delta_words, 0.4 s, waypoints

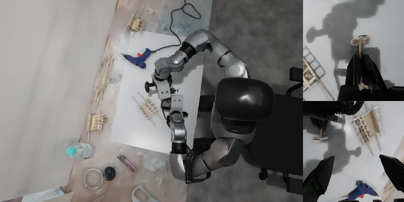R 24 871 258, -10 97 -24, -97 -15 -19, 82. L 108 949 214, 3 72 69, 100 1 -5, 2. Camera 978, 0 97 23, 100 0 0

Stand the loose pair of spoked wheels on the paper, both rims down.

R left 29 down 8 near 28 tipaway 8 ccw 14 tipright 2 L right 0 close 2
